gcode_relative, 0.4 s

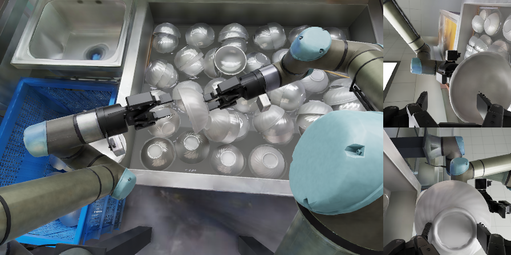R 521 -43 329, -42 90 -7, -3 6 100, 64. L 474 57 403, 42 -89 -19, -8 17 -98, 72. Camera 246 -47 901, 32 7 -94, 7 -100 -5

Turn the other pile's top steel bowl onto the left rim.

T1 G91 G1 X0.0 Y0.0 Z0.0 A0.0 B0.0 C0.0 S24.4
T2 G91 G1 X14.4 Y-29.5 Z-6.3 A0.0 B0.0 C0.0 S30.3
